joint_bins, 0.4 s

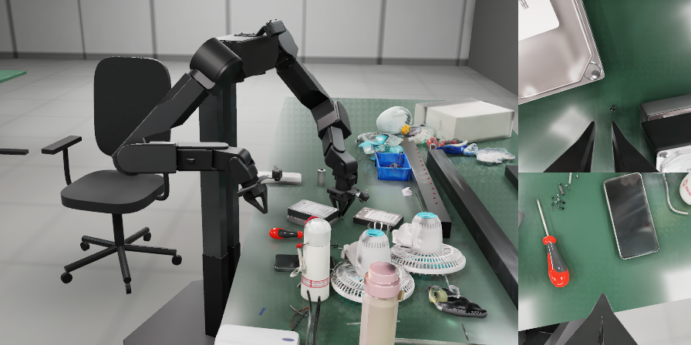R joints 34 32 21 -131 -14 -26 59, 284 -220 137, 45 8 -89, 17 -99 0, 0. L joints 29 -29 -77 92 56 39 -66, 414 118 18, -4 -7 -100, -37 -93 8, 16. Torso joints 11. Base. Camera 974 -1625 828, -42 84 -34, 89 45 0

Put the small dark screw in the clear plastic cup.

128 128 128 128 128 128 128 0 128 130 127 128 125 130 128 44 128 128 128 128
